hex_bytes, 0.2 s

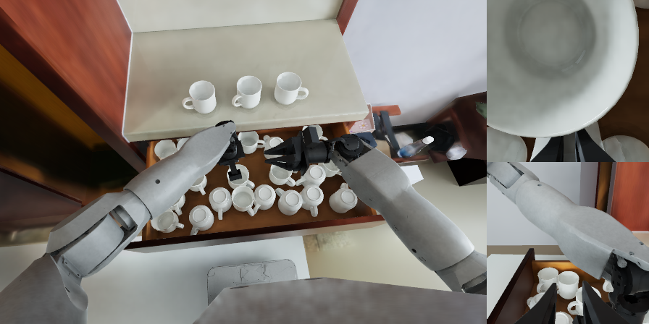R 70 572 268, -99 -1 -10, -10 0 99, 21. L -47 838 370, 0 100 1, -96 0 -26, 9. Base. Head -6 66. Camera 897, 0 92 40, 100 0 0

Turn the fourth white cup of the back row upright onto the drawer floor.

800800800800800800BEB83F7E778781C7B48E1FFF800800800800800
